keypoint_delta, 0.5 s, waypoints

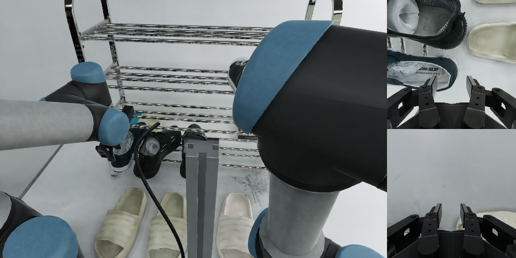R 417 509 551, -1 100 -1, -12 -1 -99, 30. L -255 526 639, 2 99 15, -12 15 -98, 46. Camera 693, 0 57 82, 100 0 0

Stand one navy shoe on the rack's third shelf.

R500500500500500500500500500 L500535505500499503499501494
